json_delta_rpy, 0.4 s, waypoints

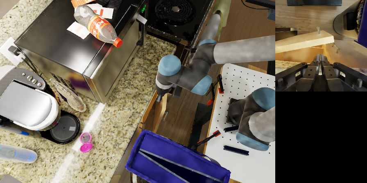R 430 83 450, 0 1 -100, 0 100 1, 1. Camera 412 457 1310, 14 -38 -91, -94 -34 0

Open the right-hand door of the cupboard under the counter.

{"arm": {"position": {"x": -0.2, "y": 0.0, "z": -26.9}, "rotation": {"roll": -0.5, "pitch": 0.9, "yaw": 0.0}, "grip": 0.00}}
